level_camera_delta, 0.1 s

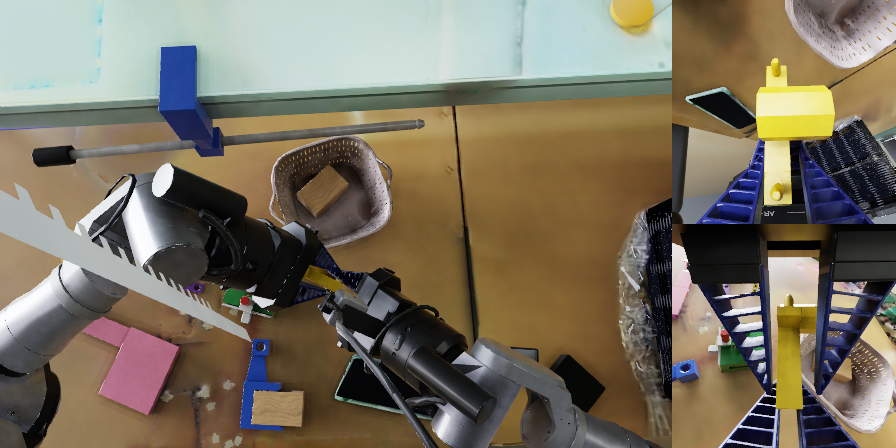R -12 757 102, -67 51 54, 47 -26 84, 16. L -11 721 95, 58 81 -6, 46 -27 84, 33. Camera 924, 0 97 24, 100 0 0

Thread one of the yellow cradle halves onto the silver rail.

R501501500500500500484 L491491499499500501500
